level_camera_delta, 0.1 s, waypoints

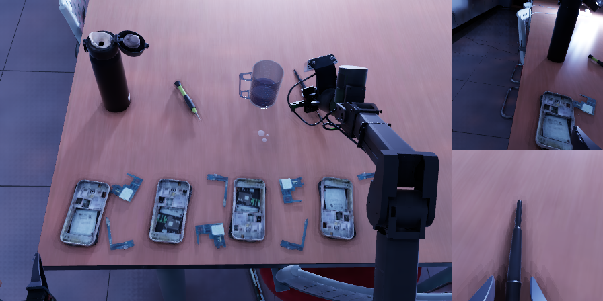R 264 850 691, -26 61 75, 94 1 33, 23. L -313 732 209, -7 13 99, 99 -8 8, 88. Camera 868, 5 86 51, 100 -6 0

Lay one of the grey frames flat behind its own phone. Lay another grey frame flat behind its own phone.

R502503500499500500499 L500500500
